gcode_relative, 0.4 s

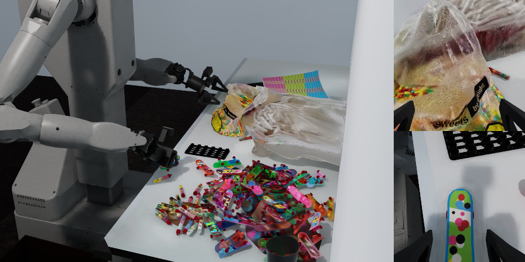R 363 -156 23, 19 72 -67, 97 -26 0, 57. L 448 243 146, 93 -1 -36, -13 -95 -29, 89. Camera 975 -1714 903, -28 87 -41, 95 31 0

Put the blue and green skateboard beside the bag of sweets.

T1 G91 G1 X1.1 Y-2.4 Z-1.8 A-0.4 B0.1 C-0.5 S20.0
